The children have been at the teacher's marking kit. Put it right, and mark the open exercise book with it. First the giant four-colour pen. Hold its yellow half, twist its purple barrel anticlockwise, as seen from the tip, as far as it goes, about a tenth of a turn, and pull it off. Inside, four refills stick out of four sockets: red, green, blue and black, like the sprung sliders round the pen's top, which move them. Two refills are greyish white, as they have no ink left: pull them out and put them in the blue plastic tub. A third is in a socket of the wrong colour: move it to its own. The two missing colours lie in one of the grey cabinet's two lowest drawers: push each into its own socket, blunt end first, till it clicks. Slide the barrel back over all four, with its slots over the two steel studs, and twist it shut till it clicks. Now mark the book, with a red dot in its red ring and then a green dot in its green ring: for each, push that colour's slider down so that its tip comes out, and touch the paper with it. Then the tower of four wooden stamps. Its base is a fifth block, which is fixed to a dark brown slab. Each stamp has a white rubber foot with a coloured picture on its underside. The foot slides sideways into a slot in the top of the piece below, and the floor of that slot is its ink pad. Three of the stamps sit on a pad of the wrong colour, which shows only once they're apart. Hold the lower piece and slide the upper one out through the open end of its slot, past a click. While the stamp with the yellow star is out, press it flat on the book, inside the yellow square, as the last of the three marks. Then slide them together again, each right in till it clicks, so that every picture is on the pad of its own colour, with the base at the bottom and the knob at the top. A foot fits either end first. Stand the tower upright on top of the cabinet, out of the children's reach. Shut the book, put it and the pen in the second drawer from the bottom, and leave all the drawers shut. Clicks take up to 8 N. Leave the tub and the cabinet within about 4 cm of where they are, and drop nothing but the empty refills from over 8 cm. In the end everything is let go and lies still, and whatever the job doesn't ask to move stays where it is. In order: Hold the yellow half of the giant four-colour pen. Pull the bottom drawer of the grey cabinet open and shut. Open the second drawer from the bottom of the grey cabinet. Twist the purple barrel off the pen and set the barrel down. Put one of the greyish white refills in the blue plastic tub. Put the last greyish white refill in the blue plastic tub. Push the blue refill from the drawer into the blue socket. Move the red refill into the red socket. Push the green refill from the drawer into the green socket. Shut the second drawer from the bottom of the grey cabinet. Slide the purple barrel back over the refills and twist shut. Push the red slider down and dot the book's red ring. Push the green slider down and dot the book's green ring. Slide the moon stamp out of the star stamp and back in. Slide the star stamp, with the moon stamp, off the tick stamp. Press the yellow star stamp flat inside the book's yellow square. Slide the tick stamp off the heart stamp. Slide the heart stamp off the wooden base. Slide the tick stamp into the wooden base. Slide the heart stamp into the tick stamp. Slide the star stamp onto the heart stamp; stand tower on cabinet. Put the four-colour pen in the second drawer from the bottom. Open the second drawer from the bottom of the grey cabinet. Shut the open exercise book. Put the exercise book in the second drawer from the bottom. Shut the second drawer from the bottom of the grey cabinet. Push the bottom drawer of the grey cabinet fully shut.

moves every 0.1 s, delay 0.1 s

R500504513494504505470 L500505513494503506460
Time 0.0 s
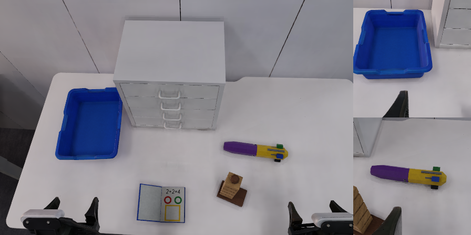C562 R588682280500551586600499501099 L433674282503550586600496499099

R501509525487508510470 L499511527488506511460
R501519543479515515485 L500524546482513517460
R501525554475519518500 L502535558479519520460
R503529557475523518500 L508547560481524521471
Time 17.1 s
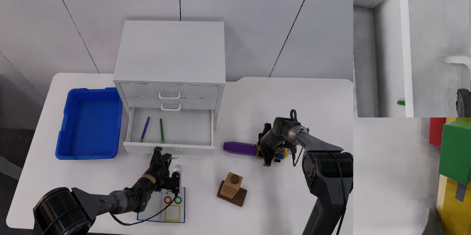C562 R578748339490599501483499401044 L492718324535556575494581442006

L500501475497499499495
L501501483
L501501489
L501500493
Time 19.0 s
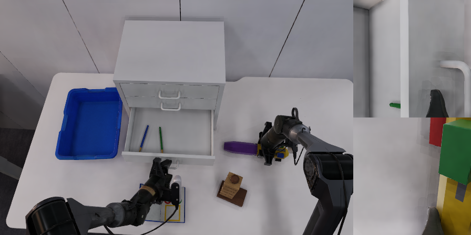C562 R577742339489599500483498402044 L493717316537558573498579439061

R502476500 L484487483502501504508
R497470492505501504490 L496481483493500495500
R492455484509502508490 L510477485485501486500
R484440477515502512490 L519465486479501478500
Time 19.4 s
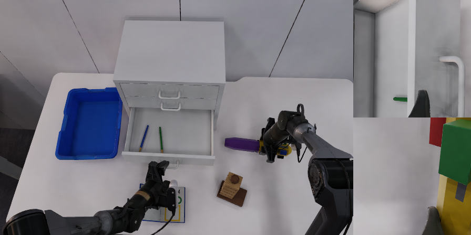C562 R576733337486599504481502402044 L492711309542560568504574433069

R480434475519503515490 L522454489477502474500
R472435476523503516490 L511443497477499474500
R466436478527503516490 L498438504476497475500
R452446491525497516490 L491447517474495479500
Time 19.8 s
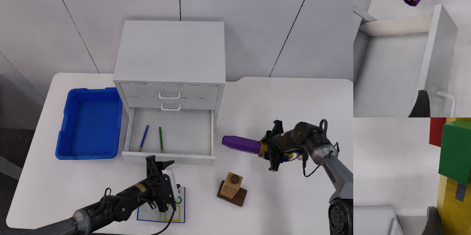C562 R568713328471592526476519405044 L497693308560561551525547415069

R441456502522491515490 L490458526471493480500
R433468512516484515490 L497470532469495480500
R430474516512480515490 L505478534469497479500
R428479517509477515490 L509481537470500477500
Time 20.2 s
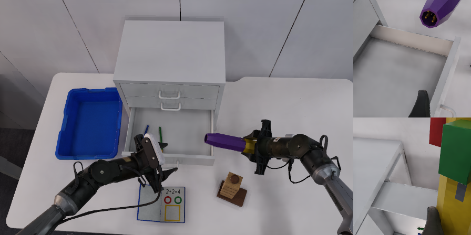C562 R548703330452580535485532407044 L495681318571561535540507409069

R425481517508475515490 L510479539471502474500
R448485510505482511490 L506484527482502481500
R472489503503490507490 L502491515492501490500
R490491499502496503490 L500496507499501496500
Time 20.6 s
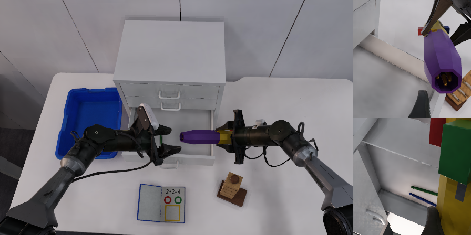C562 R532701335437572529499537407044 L497677327582553521538475411069

R495492499502498502490 L499499506
R497492499 L498500507
R497492499 L498500507
R497493499 L498499506
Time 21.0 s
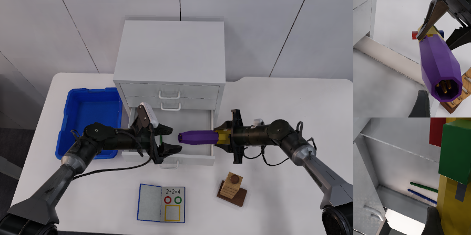C562 R531701335436571528500537407044 L498676328584551519537472411069

R498493500 L499499503
R499494500
R499496500
R499497500
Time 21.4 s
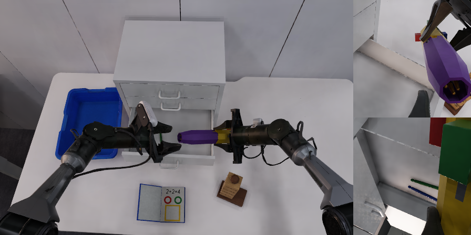C562 R530700335435570528501538407044 L497676328584551520537474411069

hold
hold
hold
hold
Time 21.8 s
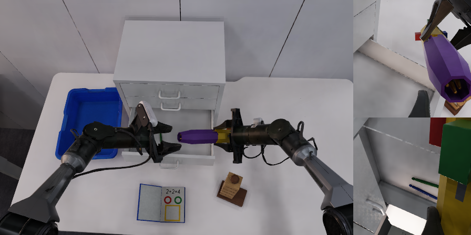C562 R530699335435570529501538408044 L497676328584551520537474411069

hold
L511511505500499499500
L523521510499499497500
L531526513
L535525512
L529519510
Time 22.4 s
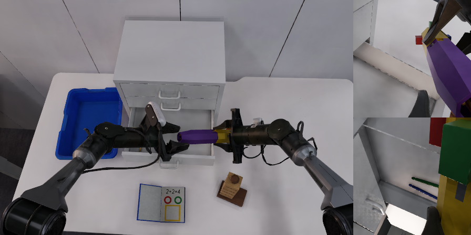C562 R530699335435570529501538408044 L504682331585549519536471411069

L524512509
L513506507
L506502505
L502501503
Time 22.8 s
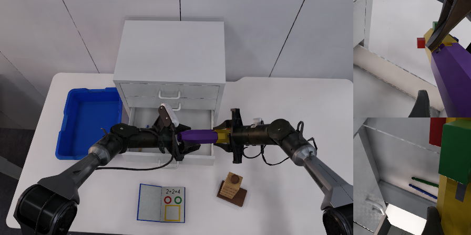C562 R530699335435570529501538408044 L512687333585549519536471412069

L501500502
L501500502
L501501502
hold
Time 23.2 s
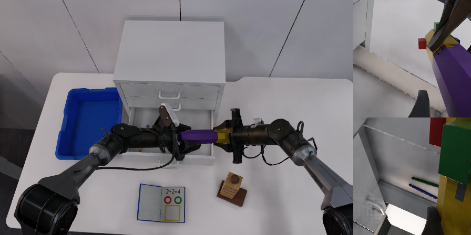C562 R530699335435570529501538408044 L512687333585549519537471412069

hold
L501500500501500500460
L500500500501500500460
L500500500500500500460
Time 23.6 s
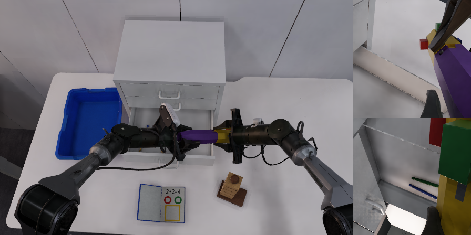C562 R530699335435570529500538408044 L512687333585549520537472411044

L499500500500500500460
L499500500500500500460
L499500500500500500460
hold
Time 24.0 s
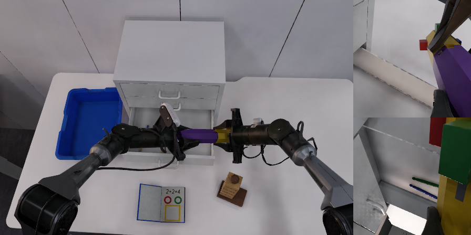C562 R530699335435570529500538408044 L512687333585549520537472411044

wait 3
L500500500489494497490
L500500500479489494490
L500500500467483491490
L499501500460480490490
L499501500460480490490
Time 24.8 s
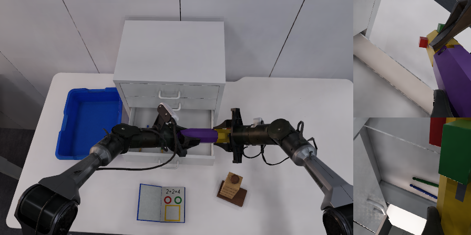C562 R530699335435570529500539408044 L512687333585548519546447429044

L499501500463481491490
L500501500475487494490
L500501500485492496490
L499502500497498499490
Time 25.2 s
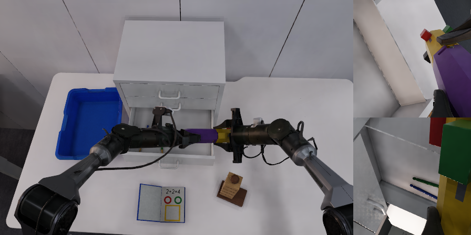C562 R530699335435570529500539408044 L512687333586548518551426456044

L499502501503501501490
L499502500503501501490
hold
L499502500
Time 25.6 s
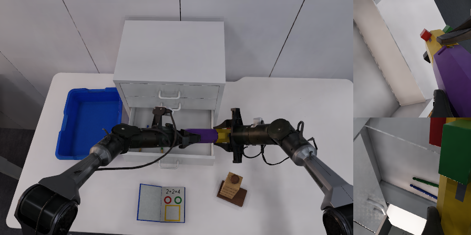C562 R530699335435570529500539408044 L512687333586548518550427454044

L499502500
L499502500
hold
hold
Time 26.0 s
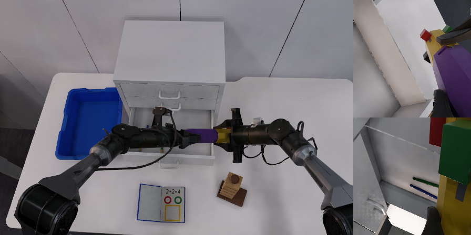C562 R530699335435570529500539408044 L512687333586548518550427453044

hold
R502502499 L497500500
R504503500 L495499499501500501490
R506504501 L492497498
R509505502 L489495498
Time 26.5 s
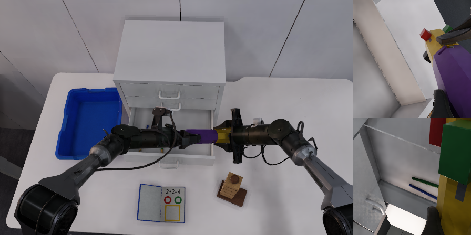C562 R530699335435570529501539408044 L512687333586548518550427454044

R515508504 L482491497
R520512506 L477489497
R524515507 L470487495
R526518507 L466485493
